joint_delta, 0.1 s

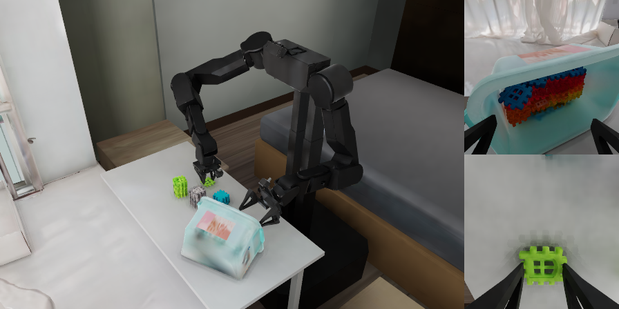R joints -61 27 103 -91 -54 15 65, 354 -84 22, 1 1 -100, 100 0 1, 43. L joints -9 -13 10 111 14 -5 -32, 414 296 139, 94 -1 -33, -2 -100 -2, 99. Camera 1037 1097 1081, -47 -68 -56, -83 56 0

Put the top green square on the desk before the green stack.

R506496503505502501498495
